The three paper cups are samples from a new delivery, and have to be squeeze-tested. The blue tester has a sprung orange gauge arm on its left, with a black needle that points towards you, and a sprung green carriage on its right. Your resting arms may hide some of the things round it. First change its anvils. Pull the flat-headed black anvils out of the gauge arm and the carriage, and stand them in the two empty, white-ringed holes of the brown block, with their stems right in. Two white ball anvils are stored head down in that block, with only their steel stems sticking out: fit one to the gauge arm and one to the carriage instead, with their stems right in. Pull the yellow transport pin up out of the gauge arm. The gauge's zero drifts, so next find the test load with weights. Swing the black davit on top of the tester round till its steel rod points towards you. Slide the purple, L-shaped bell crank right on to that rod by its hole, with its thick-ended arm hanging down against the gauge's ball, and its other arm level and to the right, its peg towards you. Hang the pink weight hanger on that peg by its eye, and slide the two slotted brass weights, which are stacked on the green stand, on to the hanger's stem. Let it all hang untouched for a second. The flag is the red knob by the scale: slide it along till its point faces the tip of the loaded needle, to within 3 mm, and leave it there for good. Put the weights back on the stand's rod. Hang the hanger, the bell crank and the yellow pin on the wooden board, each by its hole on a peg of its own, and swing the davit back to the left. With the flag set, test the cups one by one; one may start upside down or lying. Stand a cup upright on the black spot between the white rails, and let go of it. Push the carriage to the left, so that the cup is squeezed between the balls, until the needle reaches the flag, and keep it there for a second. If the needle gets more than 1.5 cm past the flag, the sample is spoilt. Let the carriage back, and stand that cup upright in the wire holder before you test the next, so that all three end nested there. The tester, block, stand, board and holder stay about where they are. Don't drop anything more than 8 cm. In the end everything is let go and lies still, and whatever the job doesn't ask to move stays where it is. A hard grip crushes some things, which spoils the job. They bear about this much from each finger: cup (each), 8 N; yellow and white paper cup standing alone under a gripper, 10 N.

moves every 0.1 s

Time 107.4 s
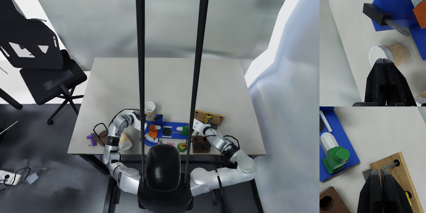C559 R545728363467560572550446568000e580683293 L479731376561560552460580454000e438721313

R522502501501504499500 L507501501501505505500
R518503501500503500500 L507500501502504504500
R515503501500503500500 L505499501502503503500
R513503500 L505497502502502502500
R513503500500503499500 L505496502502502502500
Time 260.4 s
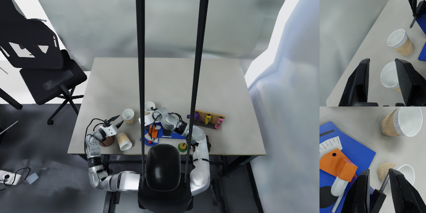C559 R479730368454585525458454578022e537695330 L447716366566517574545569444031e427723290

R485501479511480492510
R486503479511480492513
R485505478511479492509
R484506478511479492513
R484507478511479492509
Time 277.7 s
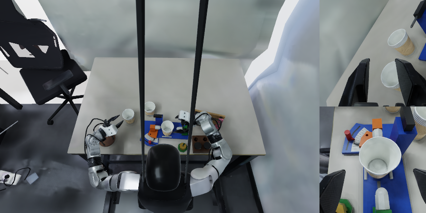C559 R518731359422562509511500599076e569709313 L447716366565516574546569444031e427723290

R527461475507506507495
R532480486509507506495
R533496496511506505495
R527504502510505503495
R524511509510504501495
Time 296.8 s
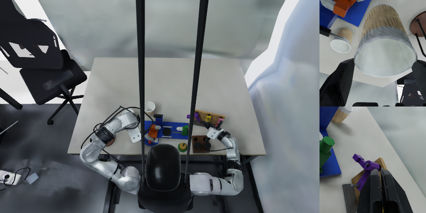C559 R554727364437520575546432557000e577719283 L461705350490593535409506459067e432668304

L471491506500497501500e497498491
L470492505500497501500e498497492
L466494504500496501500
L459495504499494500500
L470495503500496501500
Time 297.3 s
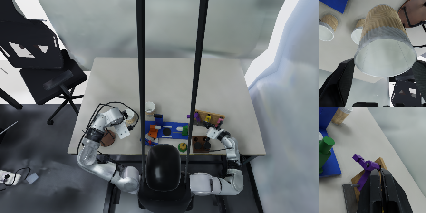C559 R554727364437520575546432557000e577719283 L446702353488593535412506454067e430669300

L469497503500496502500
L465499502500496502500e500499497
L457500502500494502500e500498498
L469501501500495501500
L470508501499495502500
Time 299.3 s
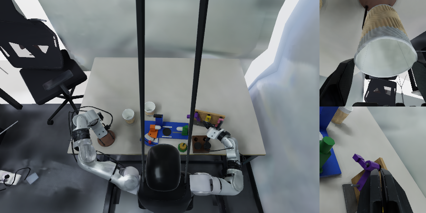C559 R554727364437520575546432557000e577719283 L414714356476592531421500439067e428673302

L501499502
L501499502
L501499502
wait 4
L500509501
L500519502
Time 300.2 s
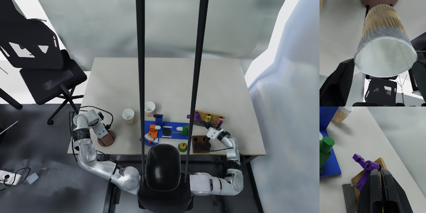C559 R554727364437520575546432557000e577719283 L414715357477592532421501439067e428674302

L500529501
L500532501499500501500
L501534501
L501534502
L500533501
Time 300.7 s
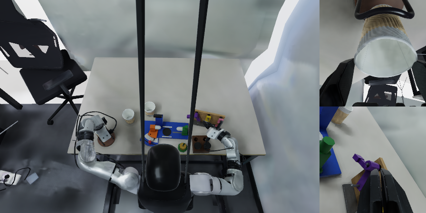C559 R554727364437520575546432557000e577719283 L415730357476592530421500438067e427677302

L500528501
L500523500
L499518500
L499515500
L499512500
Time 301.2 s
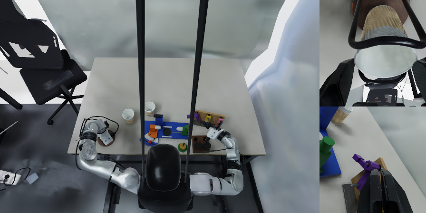C559 R554727364437520575546432557000e577719283 L414739357476592530421500438067e426679303

L500510500
L500508499
L500508499
L500508499
L500509499
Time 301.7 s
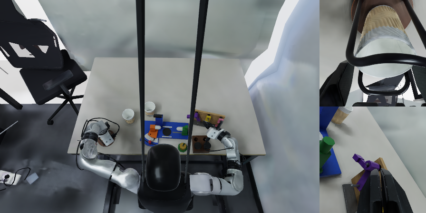C559 R554727364437520575546432557000e577719283 L415743357476592531421500438067e426680304

L500506499
L500503499
hold
hold
hold
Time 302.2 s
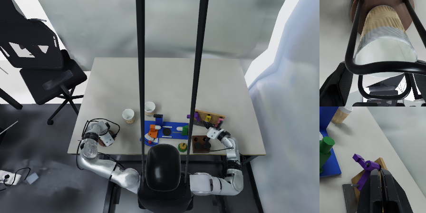C559 R554727364437520575546432557000e577719283 L415744357476592531421500438067e427681304

hold
hold
L499500499500500499515
L499500499500500499515
L499500500500500500509
L499499501
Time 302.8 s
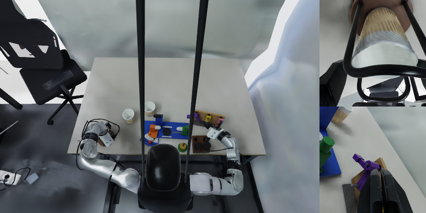C559 R554727364437520575546432557000e577719283 L415744357476592530421500439080e426681304

hold
hold
L504487496
L508474492
L513466489
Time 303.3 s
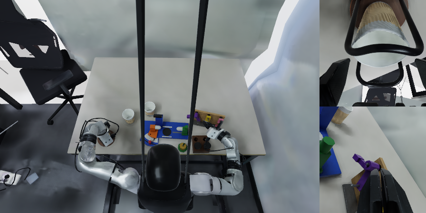C559 R554727364437520575546432557000e577719283 L415738355475591532422500438080e426679302

L515467487
L519477504499496499500
L523486521500490499500
L524492533501487499500
L521493534503483497500
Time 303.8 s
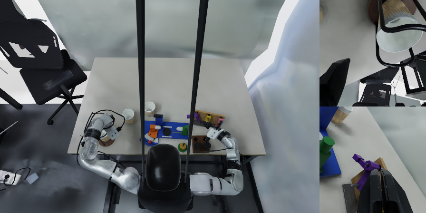C559 R554727364437520575546432557000e577719283 L423730361471591528428498431080e429677305

L521493535503482497500
L519493532503483497500
L519492532504482496500e521506529
L520490532505480495500e524509529
L517490527506483495500
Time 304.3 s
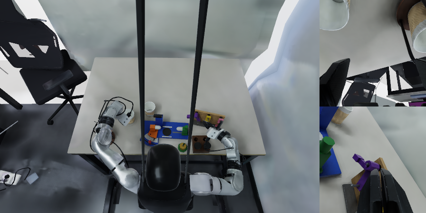C559 R554727364437520575546432557000e577719283 L432728375466591523446501416080e440678320

L517485525507482494500
L516483523506480494500
L519477520506478491500
L517472514507478489500
L513468503507478487500
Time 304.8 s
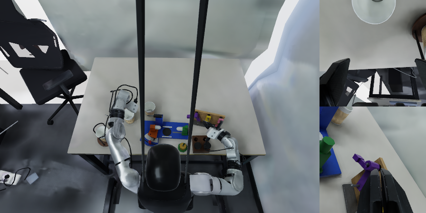C559 R554727364437520575546432557000e577719283 L441721383469593520472511405080e451680327

L514467496507480485500
L514465487507482483500
L517467482505485482500
L520473478503487481500
L523477478502488480500
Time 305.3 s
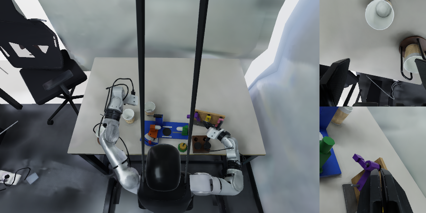C559 R554727364437520575546432557000e577719283 L447707377488597522501522403080e447672321

L524482479502489480500
L526485480502490480500e491483481
L528492484501490479500e493486484
L526500486499489479500
L524511491497487480500
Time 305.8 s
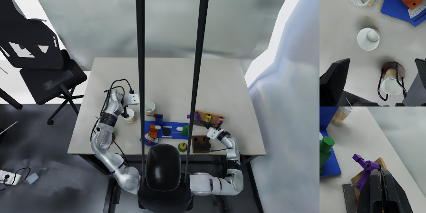C559 R554727364437520575546432557000e577719283 L456703370514596524525520405080e442667315

L525511495498487481500
L522516502499486482500
L518522506499484483500
L509526510499482485500
L503527513499481487500
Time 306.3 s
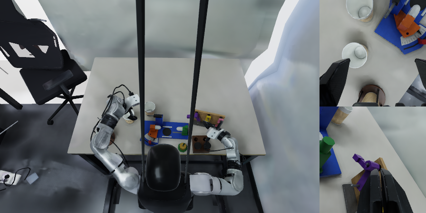C559 R554727364437520575546432557000e577719283 L462713371530592526551508414080e440671316

L494527516500481489500
L486526518501479491500
L491515513501486494500
L486514512502486496500
L482515513502486497500
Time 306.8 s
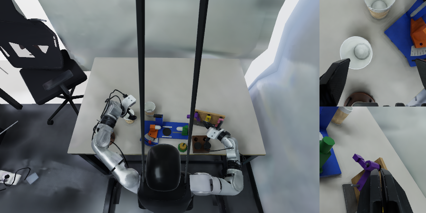C559 R554727364437520575546432557000e577719283 L457725376530590532571502430080e438678318

L482517512501486496500
L485513512502489497500
L488510510503491497500
L490509508503493498500
L492506506502494498500
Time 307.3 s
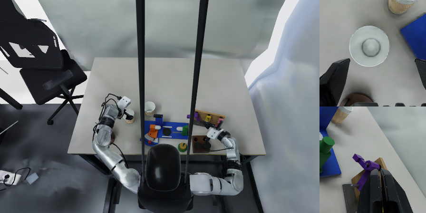C559 R554727364437520575546432557000e577719283 L450732380527589537581500441080e438682320

L493504506502495499500
L495503505502496499500
L496503505502497499500
L496503504502497498500
L495503505502496499500
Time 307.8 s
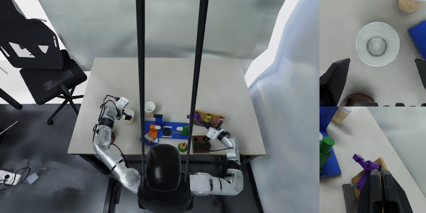C559 R554727364437520575546432557000e577719283 L447736381525589539584500446080e437684320

L497502504501497499500
L498499503
L500498502
L500498501
L500498501
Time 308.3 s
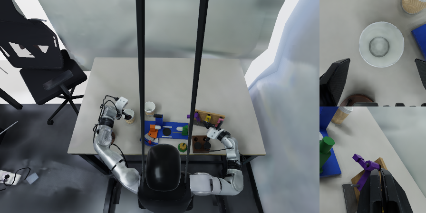C559 R554727364437520575546432557000e577719283 L446736382524589540585501448080e438685321

L500498501
hold
L503508506
L506515510501499499500
L505518512
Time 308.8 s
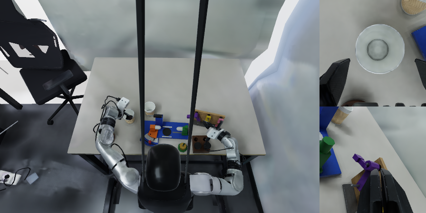C559 R554727364437520575546432557000e577719283 L448740383525588540585500448080e439687322

L503511510
L502508508
L501508506
L502508506
L501507505
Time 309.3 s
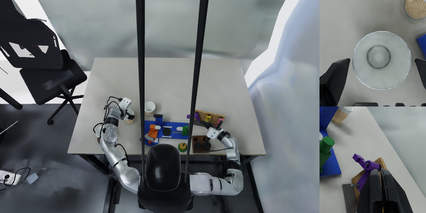C559 R554727364437520575546432557000e577719283 L450744386525588541586500448080e443691325

L501506504
L500506504
L500506504
L499502502
L497499500
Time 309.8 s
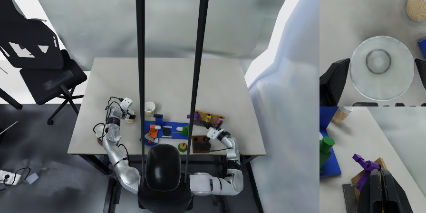C559 R554727364437520575546432557000e577719283 L450747388525588541586499449080e445693326

L497499499500500500495
L499499499500500500495
L499499500500500500495
L498499500500500501495
hold
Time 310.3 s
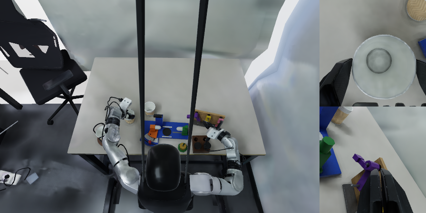C559 R554727364437520575546432557000e577719283 L450747388526587541586499449073e444693326

hold
hold
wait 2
L500499500500500500495
L500500500500500500495
hold
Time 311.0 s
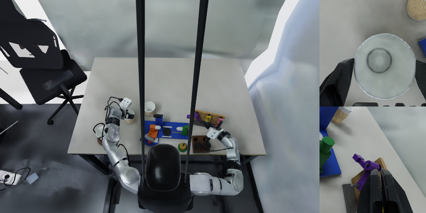C559 R554727364437520575546432557000e577719283 L450746388525588541586499449069e444693326

hold
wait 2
L500500500500500500495
L500500500500500500495
hold
hold
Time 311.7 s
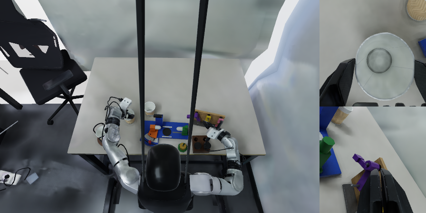C559 R554727364437520575546432557000e577719283 L450746388525588541586499449066e444692326

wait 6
L500489500
L500477500
L494465496500508500500
L489461491499516501500
L493459486500520502500
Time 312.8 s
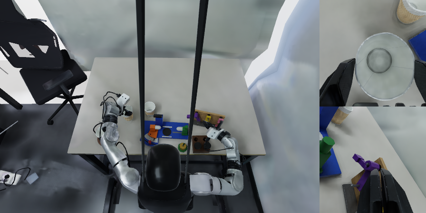C559 R554727364437520575546432557000e577719283 L449733387531587539580499439066e444687325

L503459483500521502500
L517464478499519501500
L528470476498518501500
L533475473498515501500
L536478472497514501500
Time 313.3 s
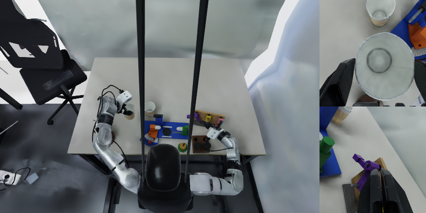C559 R554727364437520575546432557000e577719283 L457716378539587531562500421066e440676319

L537483473498513501500
L536485474498511501500
L528489479499509500500
L530490479499509499500
L532491478499510499500
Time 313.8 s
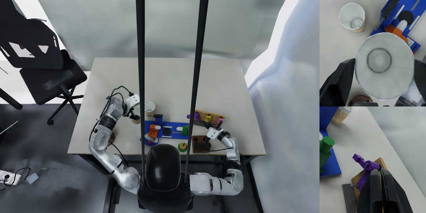C559 R554727364437520575546432557000e577719283 L468710368541588524550501413066e438671314

L530492480499509499500
L531495479499510500500
L534497478500512500500
L531498480500511499500e501502503
L533504481500513499500e503505507
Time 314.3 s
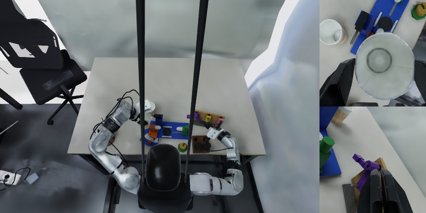C559 R554727364437520575546432557000e577719283 L480709359544588518537500407066e439669314

L536509483500515499500
L532508486501514500500
L533513492500515499500
L534518498500517499500
L529517502500515499500
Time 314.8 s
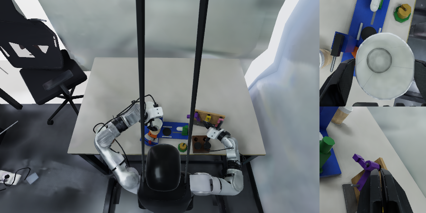C559 R554727364437520575546432557000e577719283 L494715354546589506516499401066e444671319

L527514510501514498500
L527515517501513498500
L524514517501511499500
L521515520501510499500
L520517523501509499500
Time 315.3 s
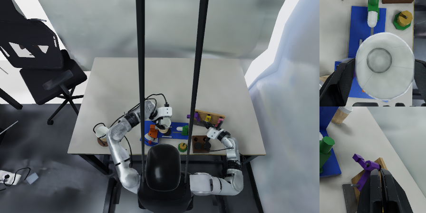C559 R554727364437520575546432557000e577719283 L505723360547588497497498400066e454676326

L517516520501508499500
L508516514502504498500
L502518507
L502521503
L503513501
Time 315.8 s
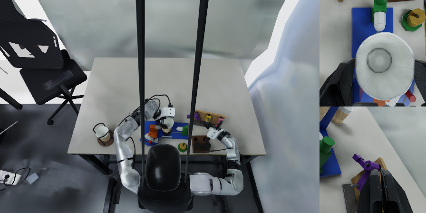C559 R554727364437520575546432557000e577719283 L508732364548588495492499400066e459683330

L503510500
L502510500
L502511500
L503510499
L503508499
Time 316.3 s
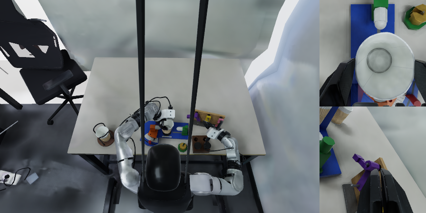C559 R554727364437520575546432557000e577719283 L509736364548588496492499400066e459685331

L502508500
L503508499
L503507499
L502503500
L502501500
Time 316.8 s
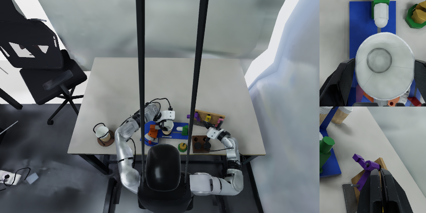C559 R554727364437520575546432557000e577719283 L509739364548588496492500400066e459687331

hold
L502500499
L502500499
L502500499
L502500499
L502499499
L502499500
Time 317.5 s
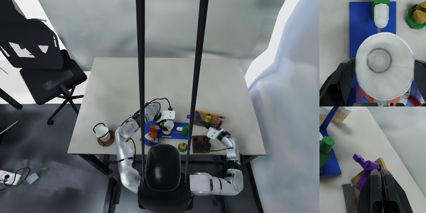C559 R554727364437520575546432557000e577719283 L509739364548588496492499400066e459687331

hold
hold
hold
hold
L499503500
L499506500
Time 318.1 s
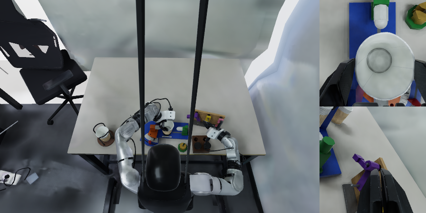C559 R554727364437520575546432557000e577719283 L509739364548587495492499400066e459687331

L500507500
L500508500
L500508500
L499508500
L500508500
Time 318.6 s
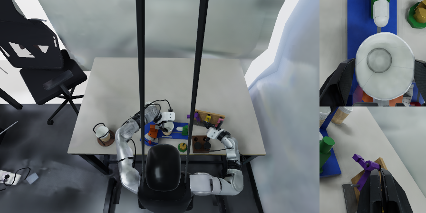C559 R554727364437520575546432557000e577719283 L509743364549587495492499400066e459689331

L500506500
L500503500
hold
hold
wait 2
R494501499493497500500 L499501500500500499515
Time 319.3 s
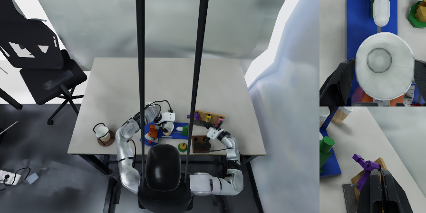C559 R554728364437520575546432557000e577719284 L509743364549587496492500400069e459690331

R489503498486494500500 L499501500500500499515
R483506497481492500500 L494490500500500500510
R482509497479492500500 L490479500
R483515496478492500500 L486472500
R484518496478492500500 L486472499
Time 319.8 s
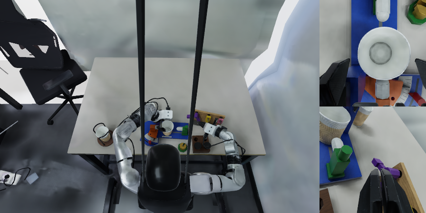C559 R547730363429538559538451578000e578715289 L505737365548587497492500400081e456686330

R484522496478492500500 L492478497505506499500
R486526496478492499500 L498483495511512498500
R486530496478492499500 L502487495515517498500
R486534495478493499500 L503487497517518499500
R492525497485496498500 L502487498517518500500
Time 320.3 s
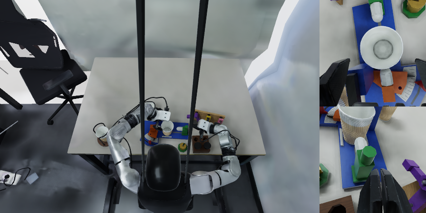C559 R540740362422552536528477593000e576715297 L503731364550587502475516404081e451682328

R498515497492498498500 L501487498517518500500
R501505499 L499488498517518501500
L498489498517518502500
L496491498517518504500
R499499501 L494492498516519505500
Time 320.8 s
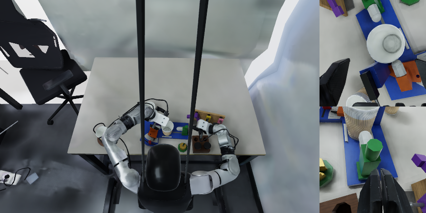C559 R540743361423554533527481594000e575715299 L502727363549586511452537421081e447680325

L492494499515519506500
L491495499515518507500
L488496499515518509500
L487497500514517509500
L485499501513517511500e493502496
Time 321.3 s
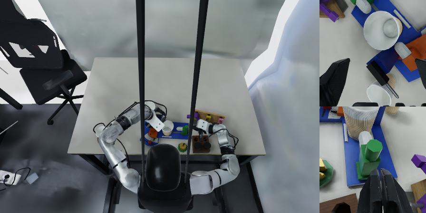C559 R540743361423554533526481595000e575715299 L497725363543589517429545445081e444679323

L483500502513517512500
L481499504513516512500
L479500505512516513500
L476501507511515514500
L474502508510514516500
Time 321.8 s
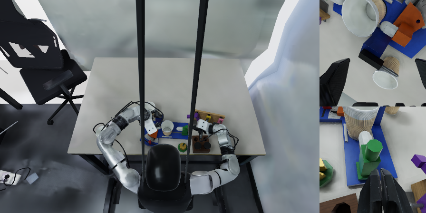C559 R540743361423554533526481595000e575715299 L488726365531592525411537473081e442679322

L470503509509513517500
L469503509509513518500
L468503510508512518500
L471502510506510516500
L475502509504507513500
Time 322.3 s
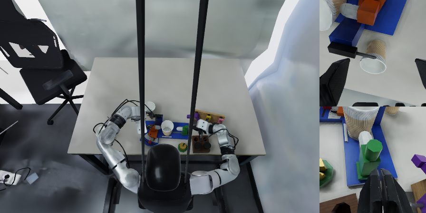C559 R540743361423554533526481595000e575715299 L475728369513594532401516493081e442679322

L481501508503506510500
L485500507502505508500
L487499506502504507500
L489499505502502506500
L491499505502502505500
